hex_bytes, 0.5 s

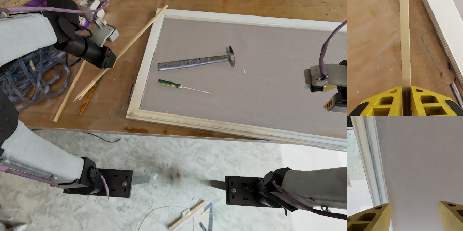R 391 404 199, -1 100 -1, 15 1 99, 47. L -242 465 391, 26 89 37, 84 -2 -54, 8. Camera 545, -4 93 35, 100 4 0

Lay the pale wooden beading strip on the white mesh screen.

8008008008008008007E18BBAE485E71E803982FFF
